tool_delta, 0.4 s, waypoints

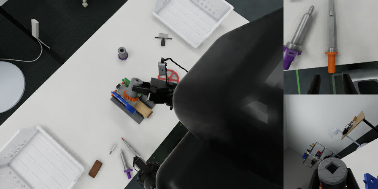R -21 587 145, -97 -7 24, 9 80 59, 44. L 24 875 -202, -23 94 25, 73 0 69, 39. Camera 932, 0 98 19, 100 0 0

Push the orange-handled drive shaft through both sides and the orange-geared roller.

R500500500500500500456 L501501534500501499497
